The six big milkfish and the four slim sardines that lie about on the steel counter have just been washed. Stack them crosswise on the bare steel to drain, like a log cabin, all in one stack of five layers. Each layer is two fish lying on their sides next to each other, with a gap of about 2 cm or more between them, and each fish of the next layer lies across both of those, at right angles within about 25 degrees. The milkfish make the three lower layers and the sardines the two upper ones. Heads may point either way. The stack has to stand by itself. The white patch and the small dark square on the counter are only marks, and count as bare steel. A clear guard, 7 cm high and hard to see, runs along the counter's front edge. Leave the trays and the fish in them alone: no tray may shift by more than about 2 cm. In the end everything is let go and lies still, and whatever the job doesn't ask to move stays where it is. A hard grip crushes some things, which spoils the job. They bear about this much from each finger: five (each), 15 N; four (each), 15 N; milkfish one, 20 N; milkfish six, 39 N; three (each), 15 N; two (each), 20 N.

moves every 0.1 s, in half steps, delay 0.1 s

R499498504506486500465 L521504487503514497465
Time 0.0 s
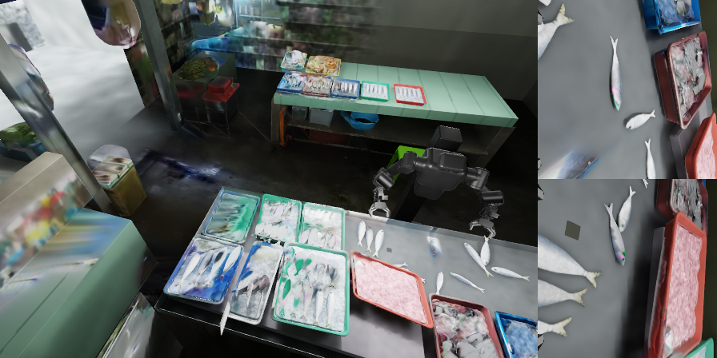C545 R704885535495556417400502507107e746878643 L862885500452557434420502560107e901857617

R497496509515472500465 L540508473508528493465
R486492517524456503473 L577514446510546484472
R486490521529444505492 L600518432512562479491e635438358
R480490523533440512500 L619524420512568473500e623420339
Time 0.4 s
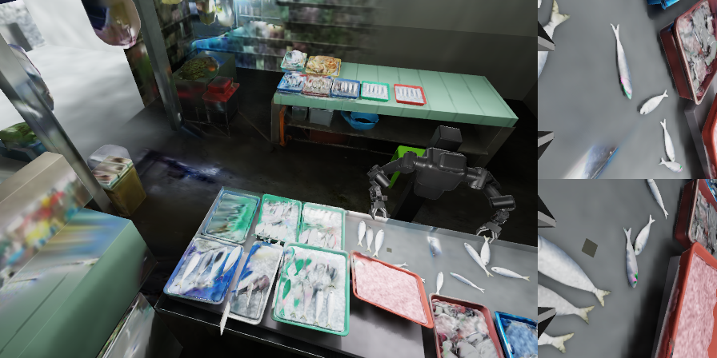C545 R705884537516566426402504482073e729871645 L871887494439564453440501580073e915853602

R480492523535436516500 L619528420514568470500
R485492524533436519500 L616530417511566467500
R483494524531438524500 L614532415507568464500
R486496523529438526500 L606538412503564457500
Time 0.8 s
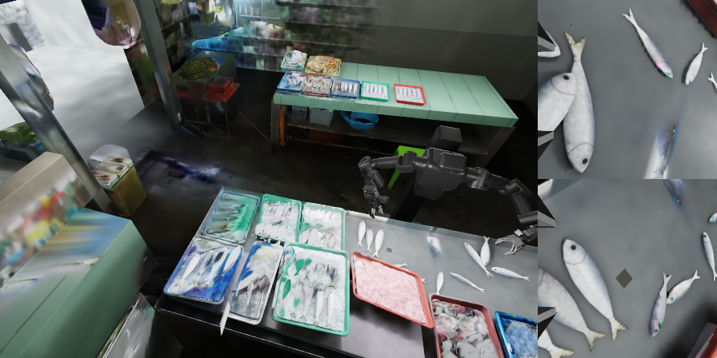C545 R703882542535583456420503440073e702849644 L893892479440580491489503599072e932837568

R486498521529438531500 L603540408499560452500
R485498519524438536500 L566562416497540444500
R487500519523440539500 L543582423494518435500
R497508505521462539500 L516584472499510456500
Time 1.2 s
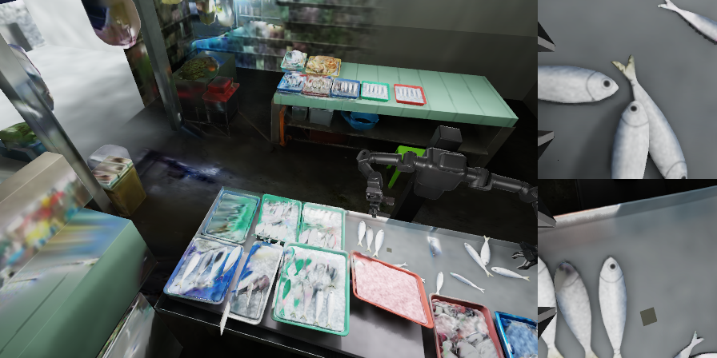C545 R700881546527595488454502411073e689826637 L908902458471596503523504597072e928815534

R499512498512486530500 L508552504505506482500
R497516499517490539500e495318392 L506544511504500492500
R515530476515524527500e497352354 L497524499
R535544457514552519500e502414329 L499512503
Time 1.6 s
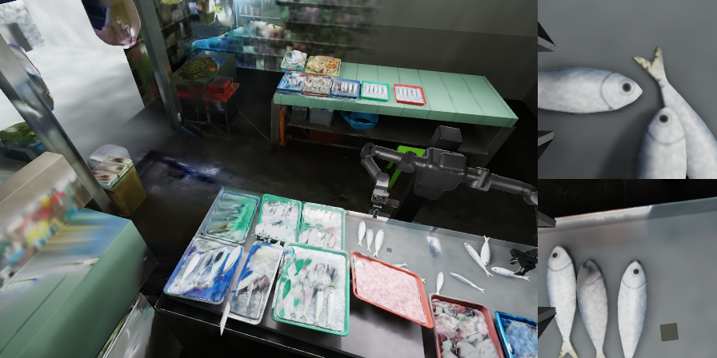C545 R699883545507600496460499409073e685802626 L909912456485599504527500596072e920809523

R548556460509570503500e501496359
R540548460503576497500e502532394
R533540460496578495500e502542426
R526536458494580495500
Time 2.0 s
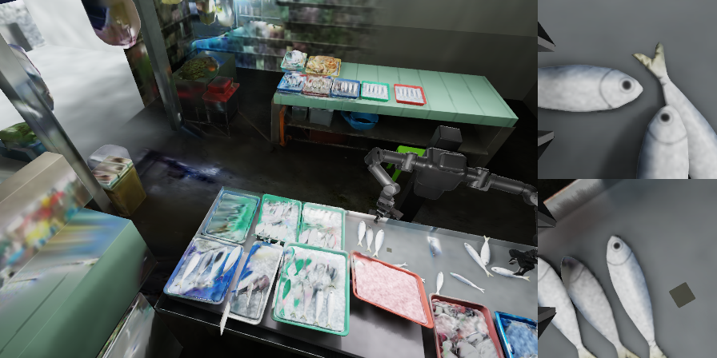C545 R705891537502600497424500436073e685795603 L909913457486599504527500596072e919809522

R524538457494584495500e503536457
R521540455492586496500e503534470
R520544456493588498500
R516550464494584500500
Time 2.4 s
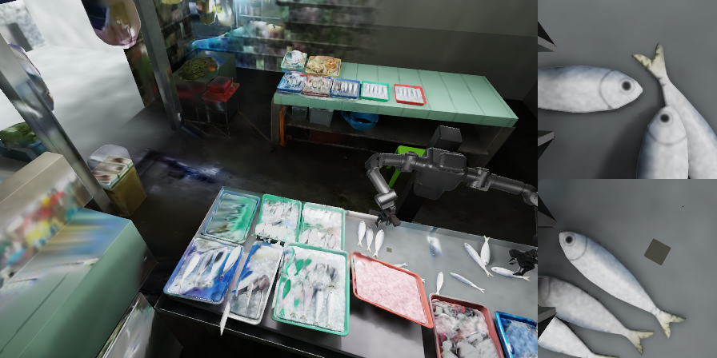C545 R711897528502599489401500486073e685801596 L909913456485599504527500596072e919809522

R516558470496572501500
R521564472496564501500
R515562481498542501500
R510558493500522500500
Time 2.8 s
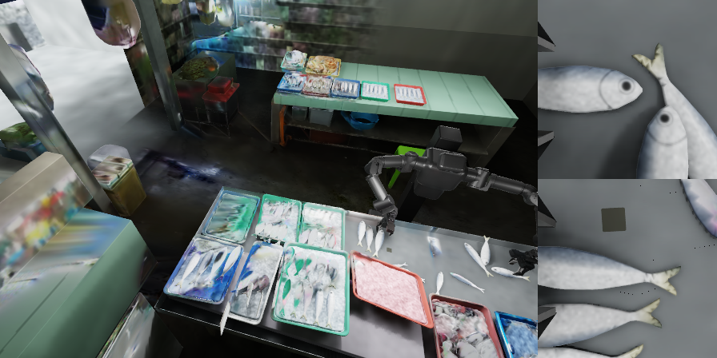C545 R713907520494599485407500536073e686808593 L909913456485599504527500596072e919809522

R503532497500510500500
R503512503
hold
hold
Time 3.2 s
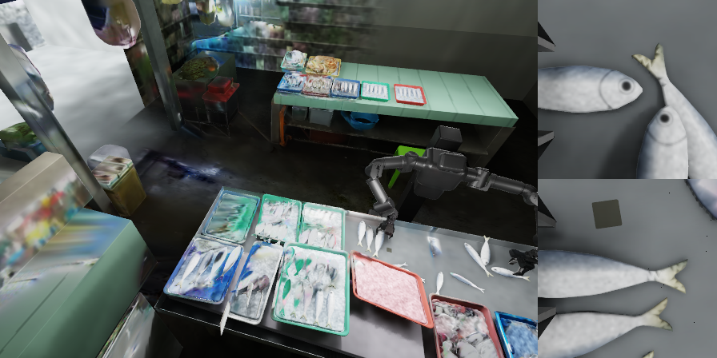C545 R714913520493599485409500542073e687811590 L909913456485599504527500596072e919809522

R493516498500502500500 L488512502
R487532498500504500500 L476524503
R489548499 L477544507
R496556501503502501500 L487558506
R499546504 L498552507
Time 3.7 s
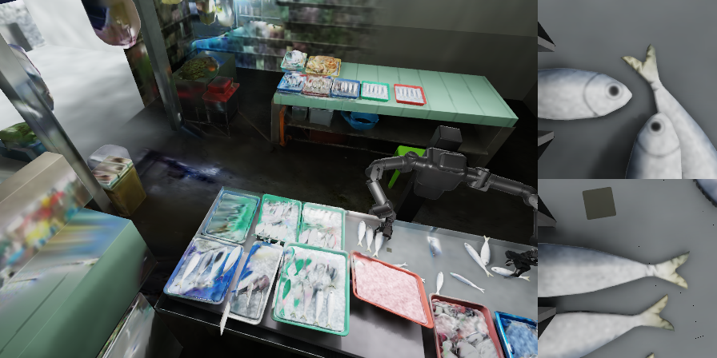C545 R712918519493599485410501544073e687813589 L905917456485599503527501596072e917810520

R499536504 L502540508
R497524503500500500495 L503528503500502500495
R497518503500500500495 L503520503500502500495
R499510503500500500491 L503510503502500499491
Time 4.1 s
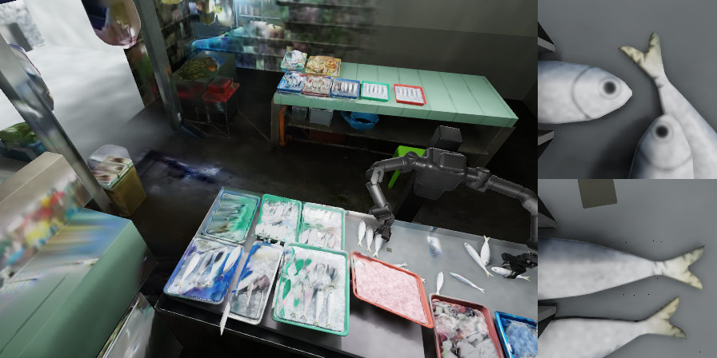C545 R712926519493599486410500545070e688816586 L904926457485599504528501596070e913814516

R500504500500500500491 L501502502502500499491
R500500500500500500491 L500500500500500500491
R500500500500500500491 L500500500500500500491
R500500500500500500491 L501500502500500500491
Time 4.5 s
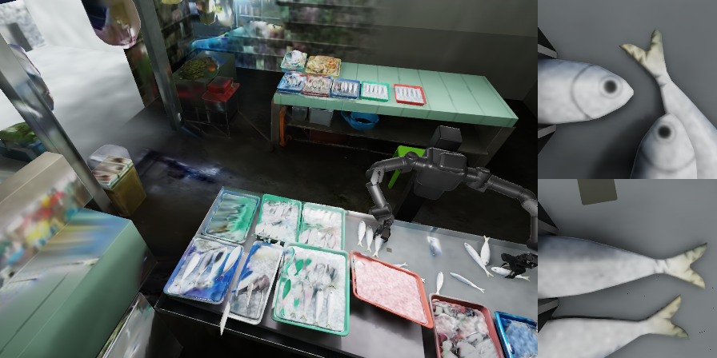C545 R712926519493599486411500545058e688817586 L904927457485599504528500596059e913815515

R502500499500500500491 L501500502500500500491
R502500499500500500491 L501500502500500500491
R500500500500500500495 L501502502500500500491
R500482500500500500495 L501488502500500500506
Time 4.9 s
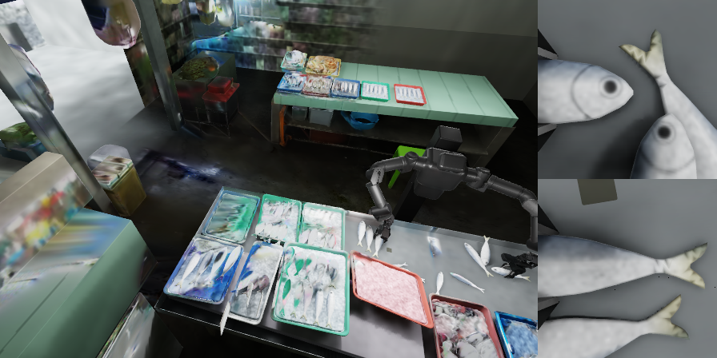C545 R712926519493599486411500545054e688816586 L904927457485599504528501596056e913814516

R500464500500500500495 L501476502
R501420496500498500506 L484446501
R501388496 L467422502
R499396490 L443410506
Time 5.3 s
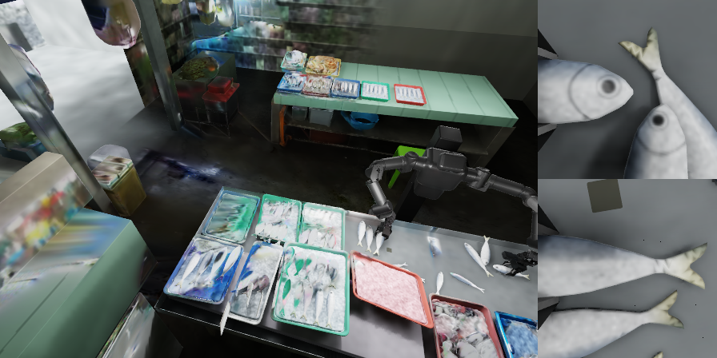C545 R712917521493599488410499544054e687813589 L904921459486599505528499596056e917811520

R499422492 L429410508
R499460496 L437430506
R499484496 L454448500
L481474500
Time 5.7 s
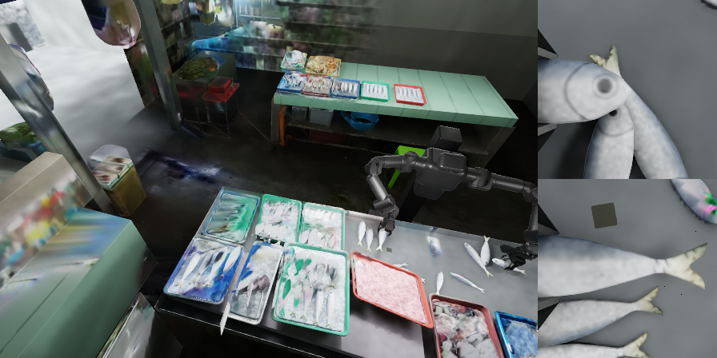C545 R712904519493599486410499544054e686807593 L893906461486599505528500596056e925808529

L491488497
L499496496
hold
hold
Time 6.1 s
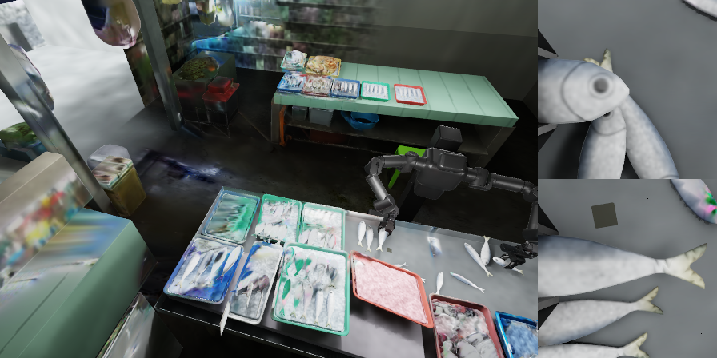C545 R712904519493599487410499544054e686807593 L891904462485599504528500596056e926809530

hold
hold
hold
hold
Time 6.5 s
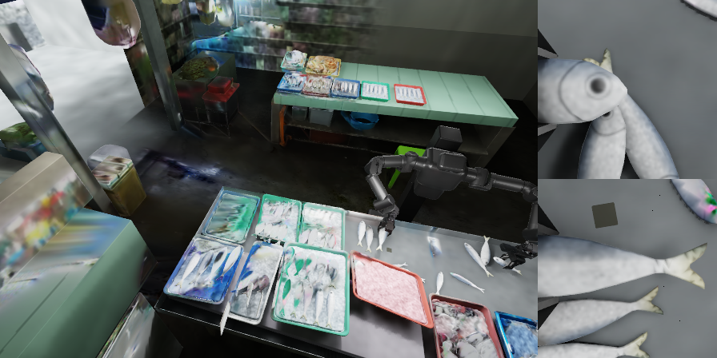C545 R712904519493599487410499544054e686807593 L891904461485599504528500596056e926809530

hold
hold
hold
hold
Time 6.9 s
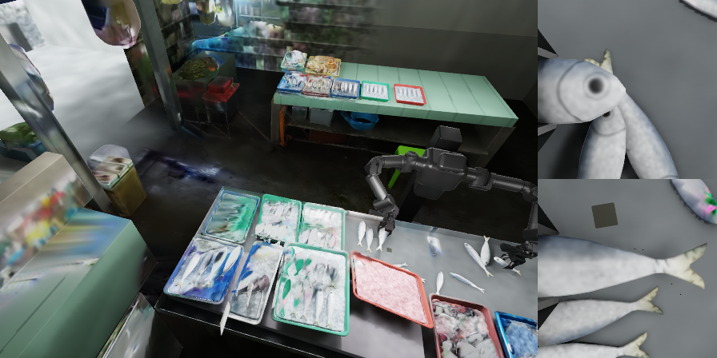C545 R712904519493599487410499544054e686807593 L891904461485599504528500596056e926809530

hold
hold
L482492504
L465484509
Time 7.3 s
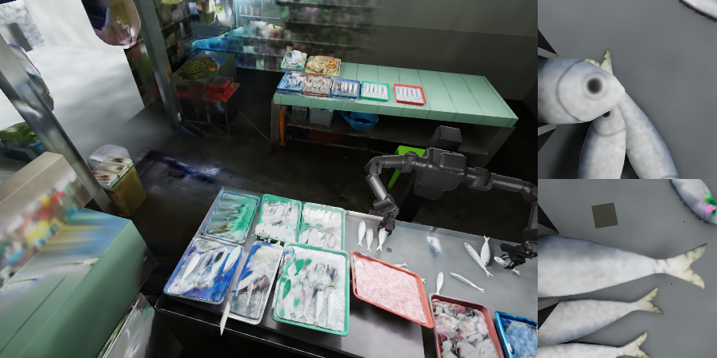C545 R712904519493599487410499544054e686807593 L891904461485599504527500596056e926809530

L428468517
L402458523
L376458527
L370468527
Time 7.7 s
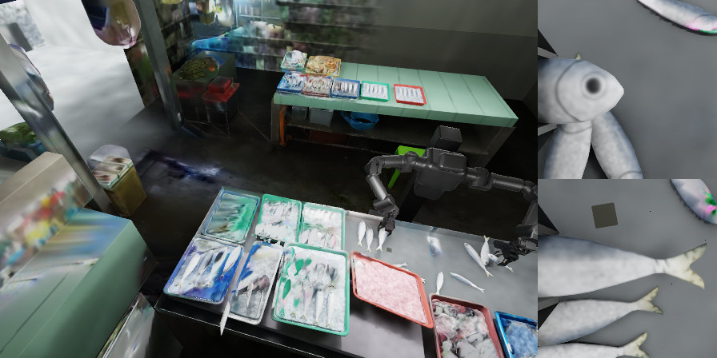C545 R712904519493599487410499544054e686807593 L876897465485599504526500597056e924806528

L368486534
L369498536
L369508538
L369514536
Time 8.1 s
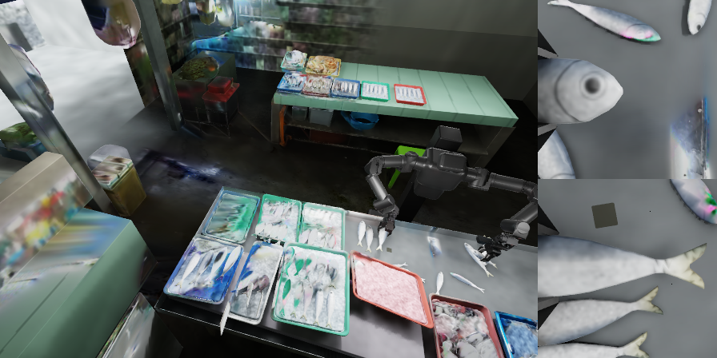C545 R712904519493599487410499544054e686807593 L849894470484599503526501597056e911796517

L369518536
L368518534
L367518532
L367518532
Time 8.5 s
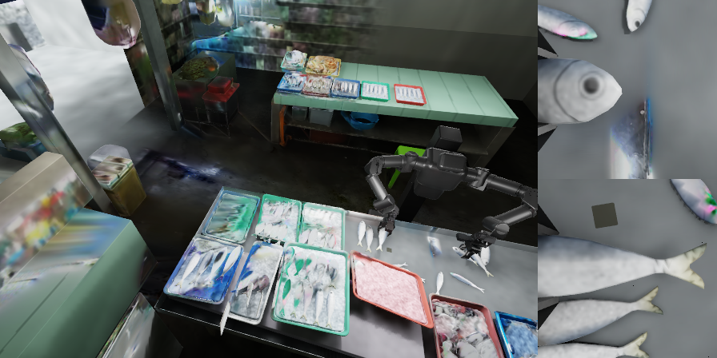C545 R712904519493599487410499544054e686807593 L823897476485599503527501596056e892795505

L368518534
L367518532
L371530531
L375544529
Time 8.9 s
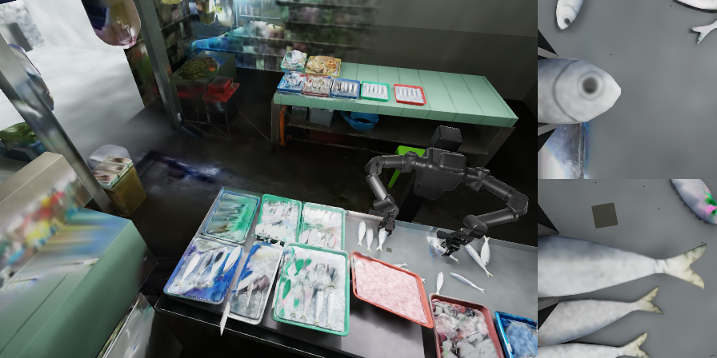C545 R712904519493599487410499544054e686807593 L796900482485599503527501596056e868799498

L395570527
L409588525
L447588517
L469578514
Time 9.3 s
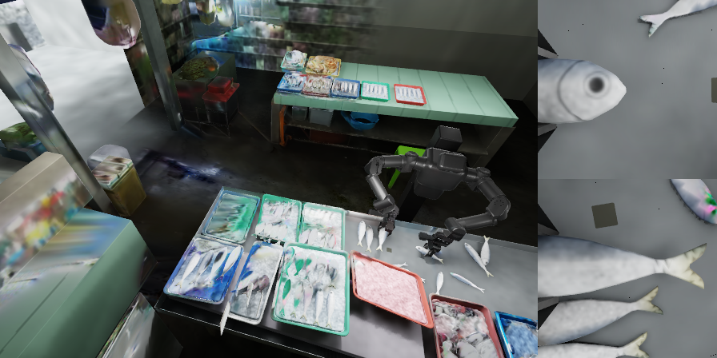C545 R712904519493599487410499544054e686807593 L775914487485599503528501596056e848810498

L489558504
L495544506
L499530503e499536504
L501524502e503532503
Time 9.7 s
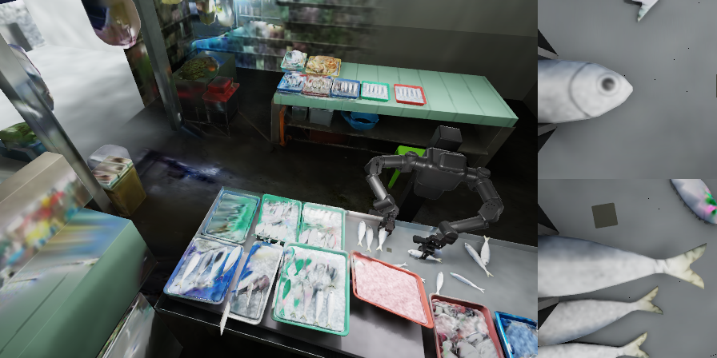C545 R712904519493599487410499544054e686807593 L772924488485599503528501596056e843818500

L501514504502498499514
L501506504502498499514
L501502502502500499511
L503504501
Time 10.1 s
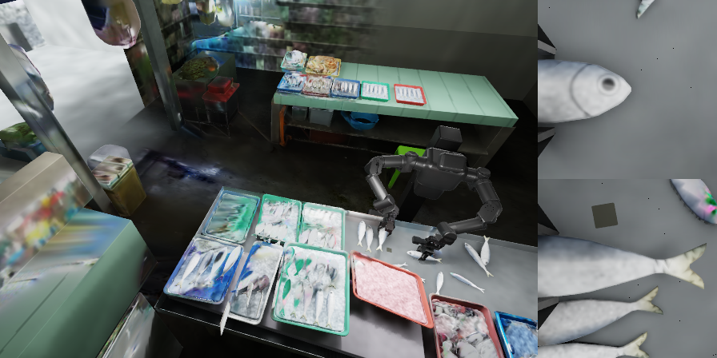C545 R712904519493599487410499544054e686807593 L771926488485599504527501596068e843821500

L504504501
L505504503
L504504501
L504504499
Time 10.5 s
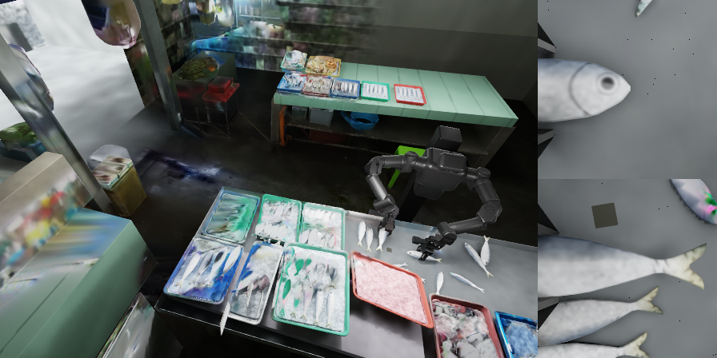C545 R712904519493599487410499544054e686807593 L771926488485599504527500596069e843821500

hold
hold
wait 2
R516500497500488500500 L500484500
R532502494500476500500 L500466500
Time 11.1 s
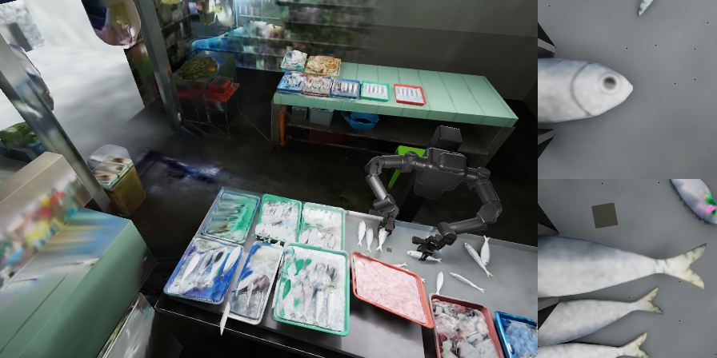C545 R712904519493599487410499544054e686807593 L772926488485599504527500596069e843822500

R563504488498456501500 L498424501
R584504486498440501500 L499392498
R600504485500430500500 L543396497498482501500
R600504483500426500500 L591418496499466498500e605476486
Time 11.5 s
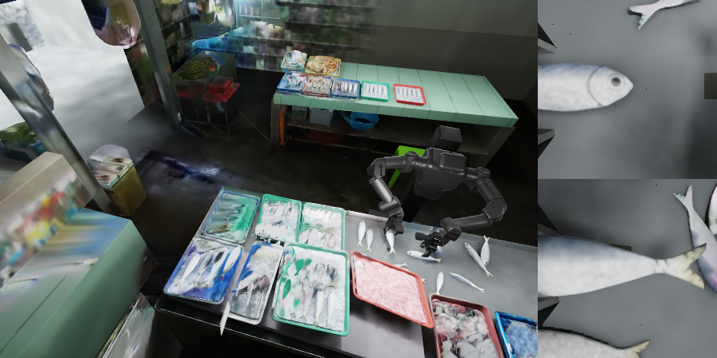C545 R726905518498599484400500510054e689806584 L774912489486599504524499597069e849813498

R601504482502426499500 L628456499501456497500e627504491
R600504483500428500500 L629478503502454499500
R601506482500426500500 L640494506505454496500
R605508486500426500500 L637492502503452497500
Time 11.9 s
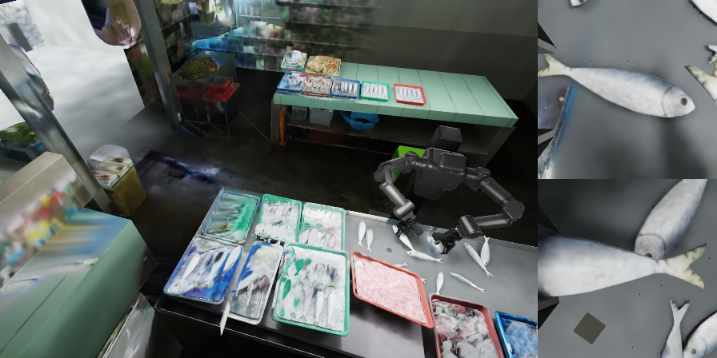C545 R746905514507599486410500457054e697804569 L800903488488599500493499600069e872812498

R604512484500428500500 L639494502503452495500
R603516486500428500500 L639494502505452496500
R601536489501428502500 L641494501505452496500
R599552489501430502500 L643494501503452497500
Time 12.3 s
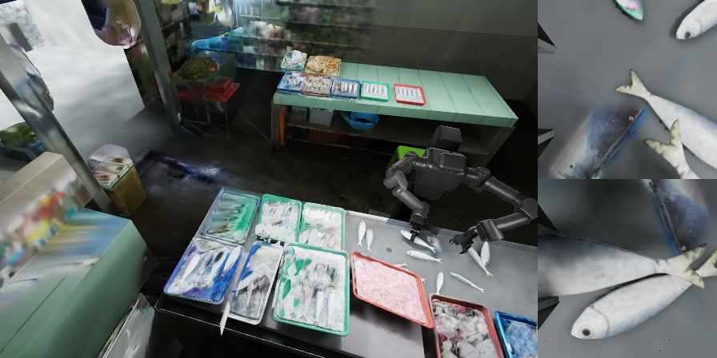C545 R767908510513599490444499417054e710804556 L829902489491600500459496591069e898813506

R570566496502452499500 L641494501503452497500
R538570500502472499500 L641494501504450499500
R511560503503488501500 L639494502504450499500
R506546506 L641494501506450498500
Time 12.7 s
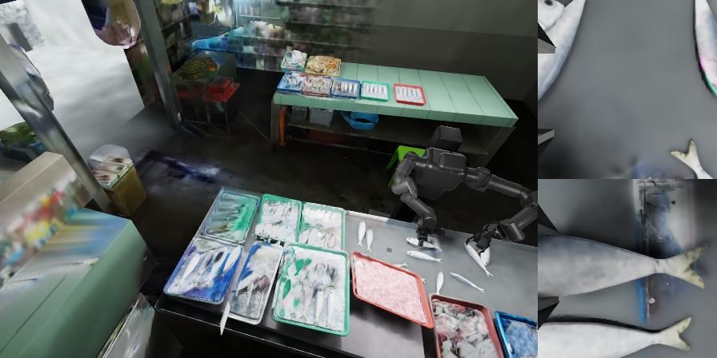C545 R779920509515599495472499404054e721809548 L858902489493600500430495571069e919813522

R501532502e497540503 L634506499506454498500
R501524502e494538506 L628520499504456499500
R504512505501502497517 L582534501502470499500
R503504503502500499517 L540542502502484499500
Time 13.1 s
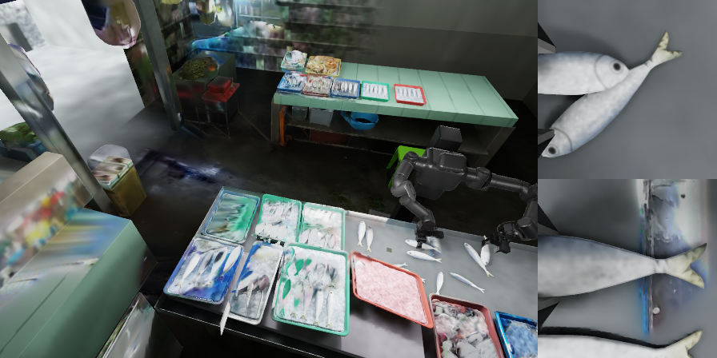C545 R779925509515599495473499404056e722815547 L884904489493600501411494546069e930815538

R500502500500500500512 L511526503
L505510503
hold
hold
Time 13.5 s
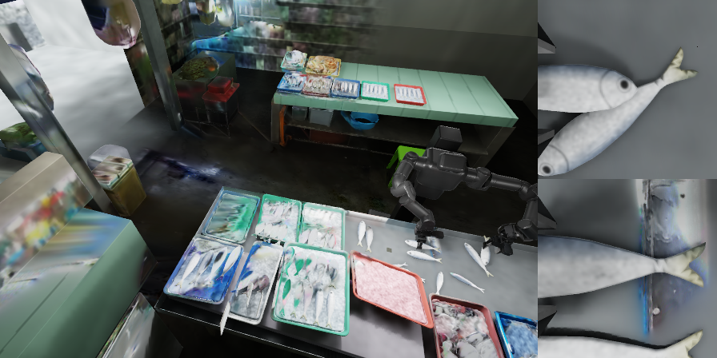C545 R779926509515599495473500404070e722815548 L887908489493600501409493542069e931815539

hold
R502484499 L500514500496502499500
R502468499 L503530501493502498500
R490428501500506500500 L502540508
R478400503500510500500 L500546506497502499500
R431414507496534501500e426470551 L499538504
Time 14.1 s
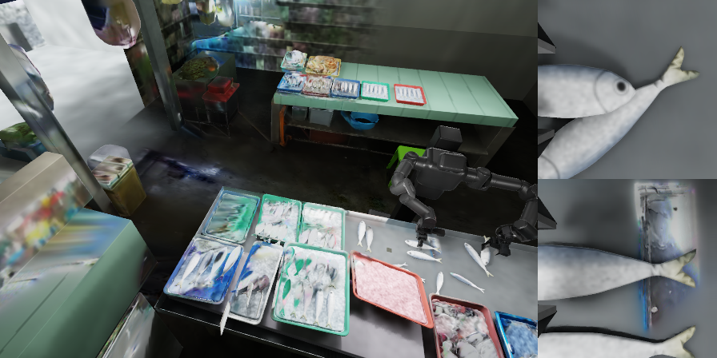C545 R778917511515599497470501404070e718812550 L887914489494600497410496543069e931816540

R389444521496558501500e401498578 L498530507
R365476537501570497500 L499520503502500499495
R364488535501572497500 L501516502502500499495
R360494536502572499500 L500508500500500500491
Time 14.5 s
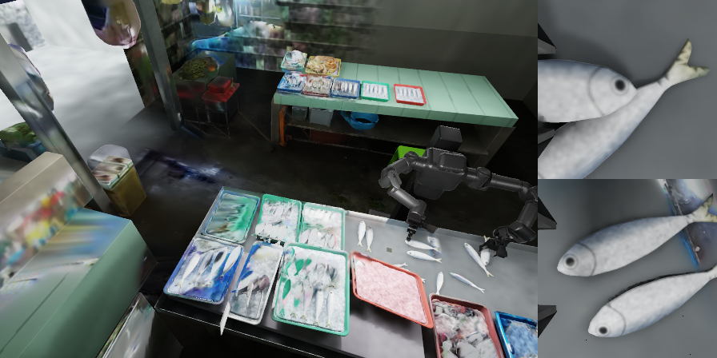C545 R759907514512599490440499420070e703809562 L887920489495600497410496543069e930816538

R362494536500572500500 L500502500500500500491
R362494536500572500500 L500500500500500500491
R362496540502572499500 L500500500500500500491
R358496537500572500500 L500498500500500500491
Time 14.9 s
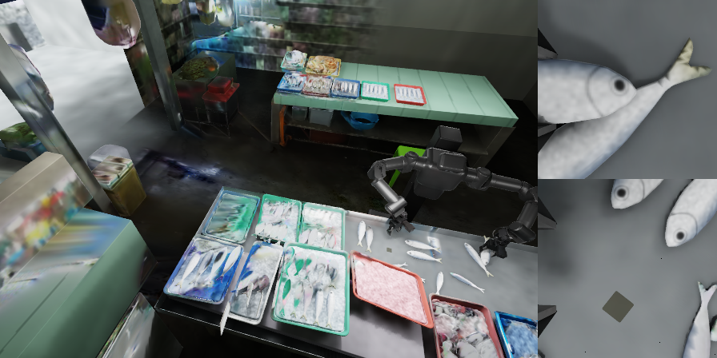C545 R728905522505599485406500467070e688810586 L887921489495600497410496543057e930817538

R358498535498572501500 L500498500500500500491
R371524529500566500500 L500500500500500500491
R385550522500558500500 L500500500500500500495
R435560514503532501500 L497482499496500501495
